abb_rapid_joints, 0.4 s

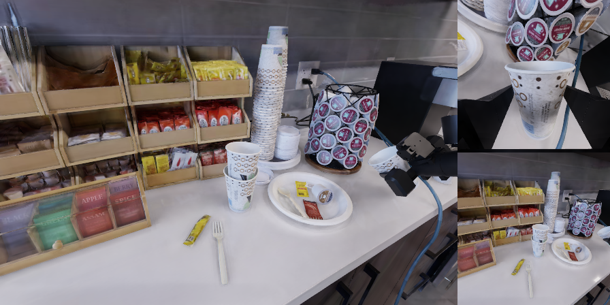R joints -19 84 37 14 -3 -34, 384 -122 92, 80 -22 -55, 6 -89 45, 77. Camera 99 537 417, 80 -38 -47, -43 -90 2
MoveAbsJ [-18.8,84.3,36.5,14.2,-2.9,-34.5], vmax, fine, tool0;
g_MoveTo 76.8;

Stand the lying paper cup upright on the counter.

MoveAbsJ [-20.7,85.6,26.8,35.5,-5.5,-21.4], vmax, fine, tool0;
g_MoveTo 74.9;
